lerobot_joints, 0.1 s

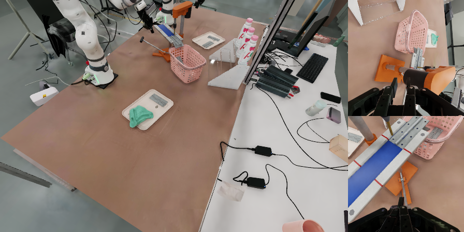R joints 42 -12 37 -146 -30 145 97, 160 -61 212, 44 11 -89, 11 -99 -7, 0. L joints -19 -16 -3 -135 -52 119 19, 407 208 363, -8 -70 -71, -20 -68 70, 23. Camera 845 -1154 858, -22 54 -81, 90 44 5
{"right_j1.pos": 41.6, "right_j2.pos": -11.7, "right_j3.pos": 36.9, "right_j4.pos": -146.1, "right_j5.pos": -30.2, "right_j6.pos": 145.0, "right_j7.pos": 97.2, "right_grip.pos": 0, "left_j1.pos": -18.7, "left_j2.pos": -16.2, "left_j3.pos": -2.7, "left_j4.pos": -135.0, "left_j5.pos": -51.8, "left_j6.pos": 119.2, "left_j7.pos": 19.0, "left_grip.pos": 26}

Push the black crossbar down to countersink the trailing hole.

{"right_j1.pos": 45.4, "right_j2.pos": -12.4, "right_j3.pos": 35.2, "right_j4.pos": -147.2, "right_j5.pos": -19.1, "right_j6.pos": 143.9, "right_j7.pos": 93.4, "right_grip.pos": 0, "left_j1.pos": -19.4, "left_j2.pos": -10.4, "left_j3.pos": 0.3, "left_j4.pos": -133.5, "left_j5.pos": -62.8, "left_j6.pos": 118.5, "left_j7.pos": 27.2, "left_grip.pos": 25}
